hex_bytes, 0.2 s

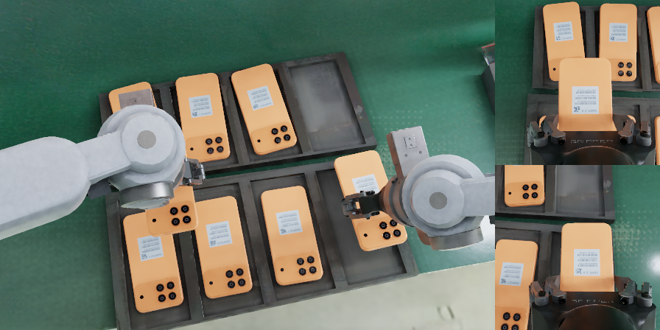R 198 954 276, -8 96 27, 97 1 23, 77. L -126 911 289, -3 98 19, 98 -1 19, 77. Camera 1022, 0 94 33, 100 0 0

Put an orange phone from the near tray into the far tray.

A6B9557C37D0838820A6570EAB28237F67ED7DAA5D
